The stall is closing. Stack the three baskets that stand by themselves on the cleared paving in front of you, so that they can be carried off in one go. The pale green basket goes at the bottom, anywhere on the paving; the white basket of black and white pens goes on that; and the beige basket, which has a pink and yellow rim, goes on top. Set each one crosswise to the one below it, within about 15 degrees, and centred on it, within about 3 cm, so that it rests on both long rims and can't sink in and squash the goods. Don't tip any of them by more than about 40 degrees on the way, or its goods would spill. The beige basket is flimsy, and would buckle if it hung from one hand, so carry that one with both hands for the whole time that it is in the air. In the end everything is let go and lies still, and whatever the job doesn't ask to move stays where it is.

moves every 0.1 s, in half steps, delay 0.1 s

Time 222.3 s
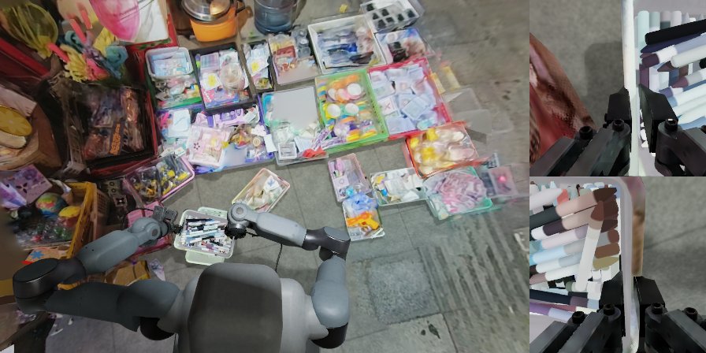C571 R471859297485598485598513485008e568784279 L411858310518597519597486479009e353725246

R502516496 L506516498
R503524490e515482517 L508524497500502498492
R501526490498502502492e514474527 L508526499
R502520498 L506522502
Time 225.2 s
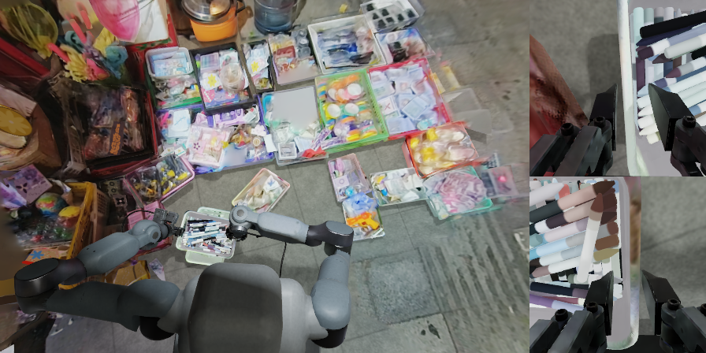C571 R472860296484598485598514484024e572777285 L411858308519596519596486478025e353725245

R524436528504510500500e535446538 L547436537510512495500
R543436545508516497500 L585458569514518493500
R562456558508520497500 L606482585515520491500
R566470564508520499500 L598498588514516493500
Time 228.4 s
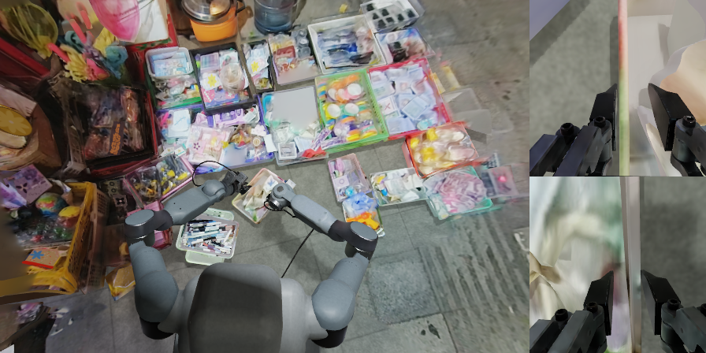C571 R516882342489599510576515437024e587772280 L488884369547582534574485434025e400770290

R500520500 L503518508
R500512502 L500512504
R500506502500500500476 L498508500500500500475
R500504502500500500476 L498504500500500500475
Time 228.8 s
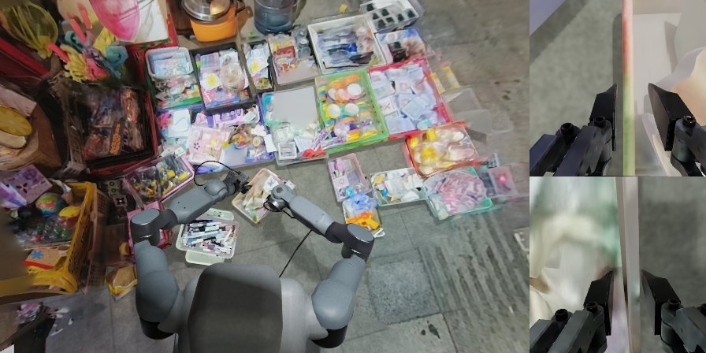C571 R516885342489599509576514436016e585775279 L489886371547582534574486434016e403771291

R500502502500500502485 L500502500500500500485
R500500502500500502495 L502500498500500498495
R500500502502500500495 L502500498500500498495
R500500502502500500495 L502500498500500500495
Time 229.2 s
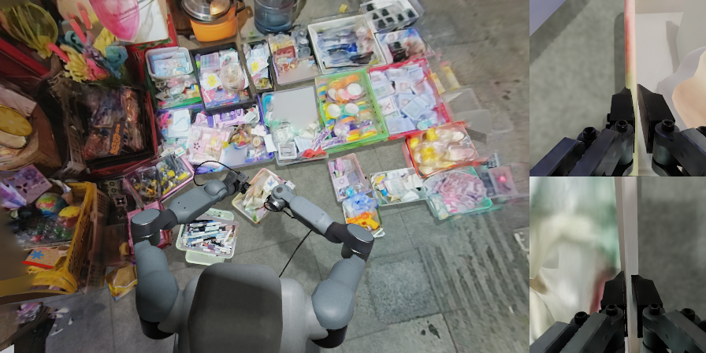C571 R516886342489599509576514437006e585775279 L488886371547581535574486434006e403771291

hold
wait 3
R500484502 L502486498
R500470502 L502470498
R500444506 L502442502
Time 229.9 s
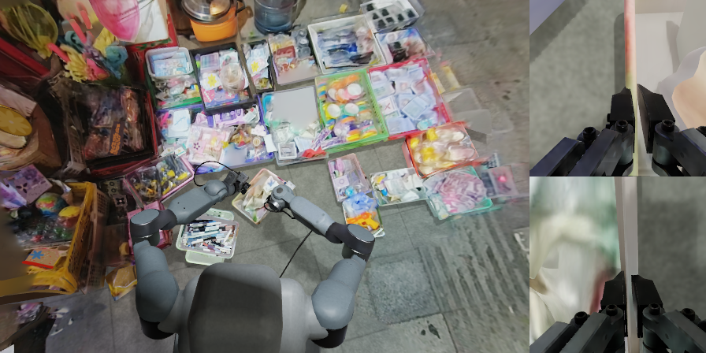C571 R516884341489599509576514437006e587774279 L488885369546582534574486434006e400770291

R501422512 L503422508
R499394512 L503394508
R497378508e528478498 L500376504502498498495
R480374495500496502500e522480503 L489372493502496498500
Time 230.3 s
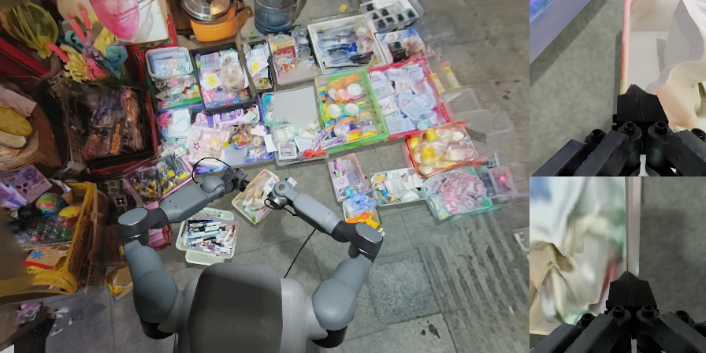C571 R516866341490599509576514436000e591769279 L487867369545582534575485435000e391764289

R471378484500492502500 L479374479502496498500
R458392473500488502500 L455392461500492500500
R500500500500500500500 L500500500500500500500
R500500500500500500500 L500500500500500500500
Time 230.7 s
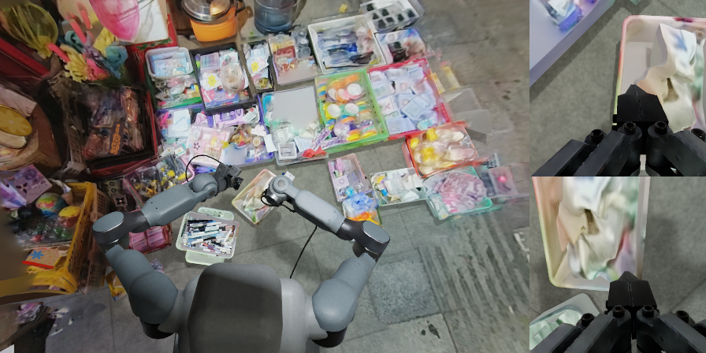C571 R510849340487599510578516440000e594766280 L483850366545582536577485437000e381757285

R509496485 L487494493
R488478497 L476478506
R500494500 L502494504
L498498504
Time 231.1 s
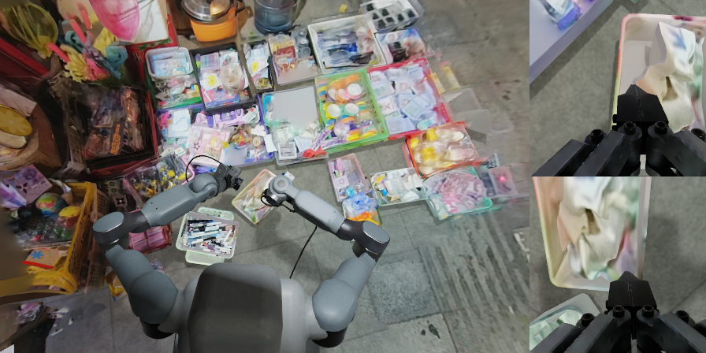C571 R511849338488599508578514439000e594766280 L482850364544583535577484439000e381757285

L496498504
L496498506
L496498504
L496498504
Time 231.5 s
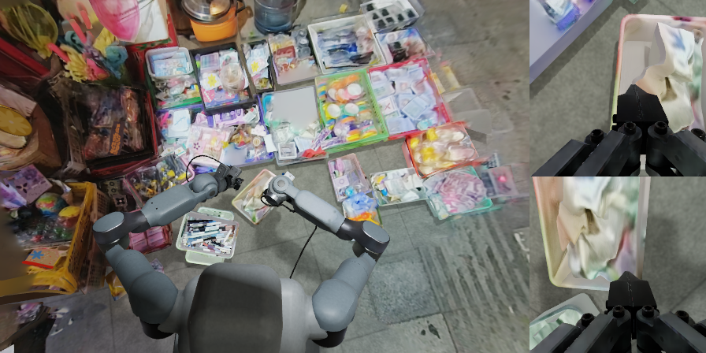C571 R511849338488599508578514439000e594766280 L482850365544582535578484439000e381757285

L496500502
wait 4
R508518501500502500525 L498522500500502500525
R518536503500504500525 L498542498502506500525
R534566500500508498521 L493578490502510500520
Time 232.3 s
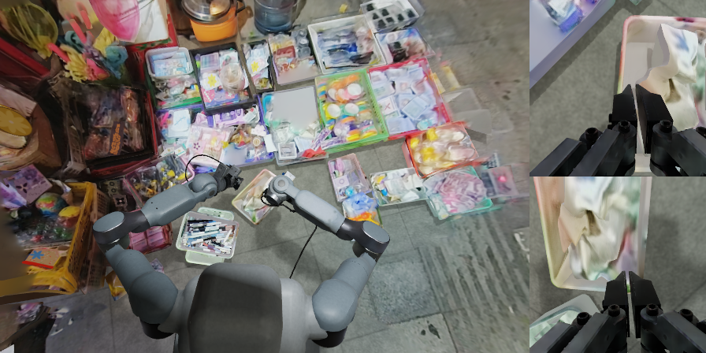C571 R513851339488599509577515438019e594767280 L482853366545582536576485437019e382758286

R544586497500512498506e509512479 L489600485500512500506
R534578494500510498500e503512486 L491592491498510502500e527516514
R522562497500508496500 L500568500500506502500
R504534498 L504532506
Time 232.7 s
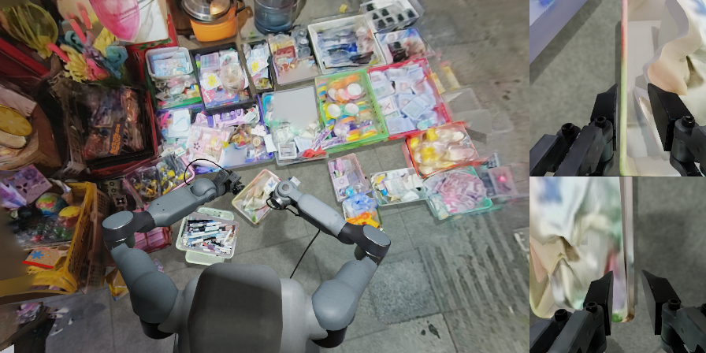C571 R519864340490599511573515433025e595768277 L481869365548581533571486431025e386761287

R500516494 L500512500
R500504498 L500504498
R498504498 L504502496
R498504498 L504502496
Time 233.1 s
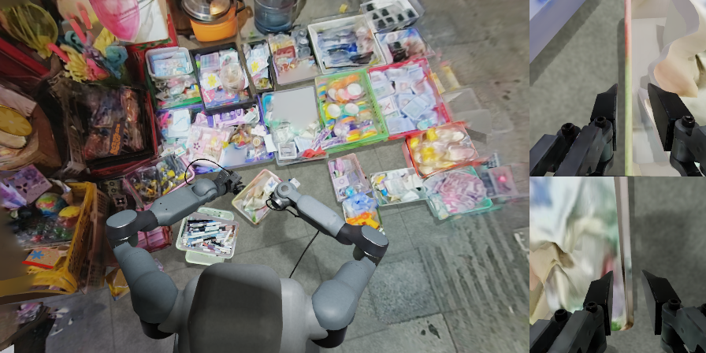C571 R519866339490599510573514433025e594769277 L481870365548582533571486431025e387762288

R498504498 L504502496
R500504498 L504502498
hold
hold
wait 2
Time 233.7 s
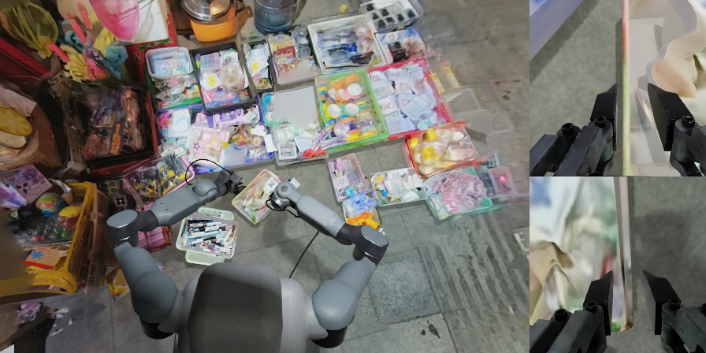C571 R519866339490599510573514433025e593770277 L482870365548581533571486431025e389762288

R496516500 L504514502
R494532500 L510528505
R492554499498498500500 L518546507
R490566499 L521556513498500500500
R494562500 L521554513
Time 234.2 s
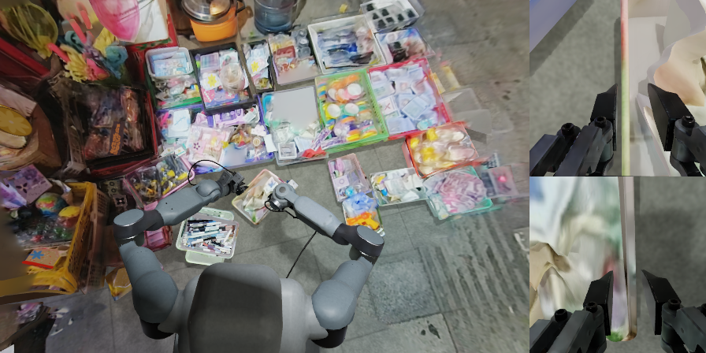C571 R516875340490599510573515434025e590773277 L486878366549581532571485431025e394766290

R498554500 L515548517
R502540504e481520491 L511534515
R502530500e483518491 L507526512
R500520500 L503516508
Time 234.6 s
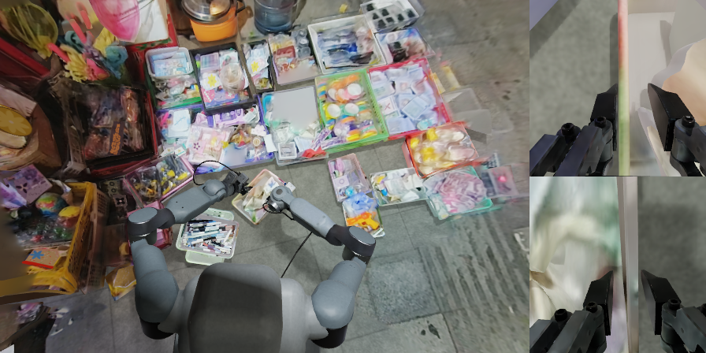C571 R516884340490599510574514434025e586776277 L489885369548581532571485431025e401770292

R500512504 L502512504
R500504504500500502476 L500506502500500500476
R500500502500500502476 L500502502500500500476
R502498502500500500485 L498500500500500500485
